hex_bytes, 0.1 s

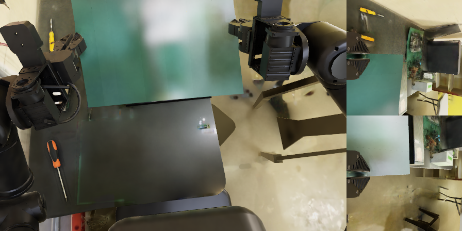R 175 504 425, -7 65 76, 99 -2 11, 9. L -256 499 374, -7 50 86, 99 -5 11, 9. Camera 817, 0 95 32, 100 0 0

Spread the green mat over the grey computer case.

87B80487F8117A3801FFF8597FE89181D792802FFF
